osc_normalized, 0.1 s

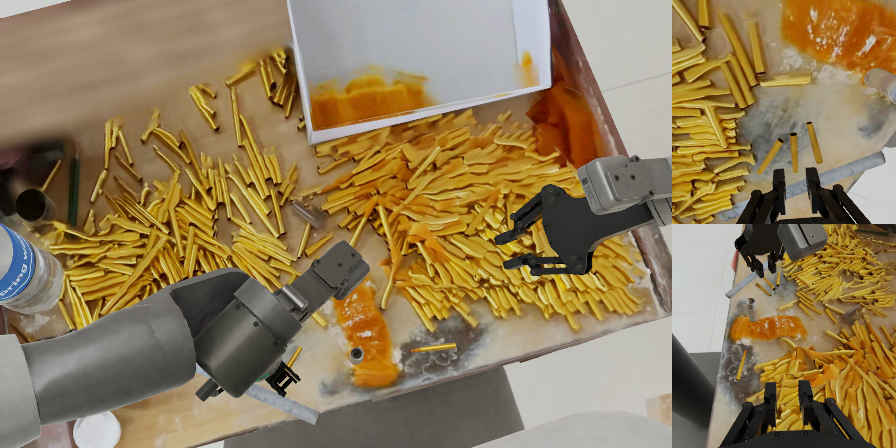R 269 -156 123, -1 87 -50, 100 2 0, 19. L 240 110 28, 0 0 -100, -87 -49 0, 18. Camera 152 57 993, 21 -6 -98, -28 -96 0

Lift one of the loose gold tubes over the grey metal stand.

[0.000, 0.000, 0.000, 0.000, 0.000, 0.000, 0.50, -0.005, 0.002, -0.044, 0.001, -0.003, 0.012, 0.71]
